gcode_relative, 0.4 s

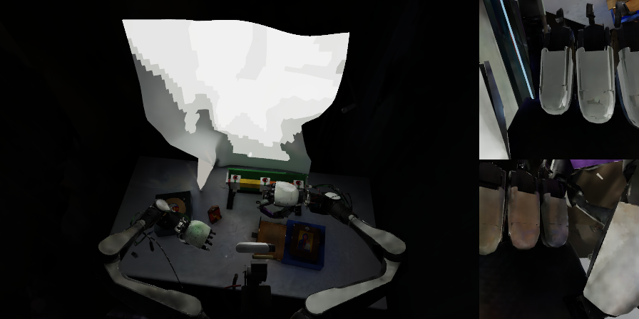R 377 -78 234, -52 62 -59, -33 -78 -53, 51, tips 43 109 71, 46 33 78, 26 76 7, 41 75 -7, 54 72 -21. L 299 210 97, -48 20 -85, -32 -95 -5, 31, tips 46 -98 67, 45 -42 71, 25 -71 7, 30 -78 -17, 50 -69 -22. Camera -93 22 1288, 56 0 -83, -2 -100 -2

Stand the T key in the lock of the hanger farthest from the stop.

T1 G91 G1 X25.6 Y-29.7 Z20.2 A2.9 B7.9 C-7.9 S5.4
T2 G91 G1 X0.0 Y0.0 Z0.0 A0.0 B0.0 C0.0 S36.7
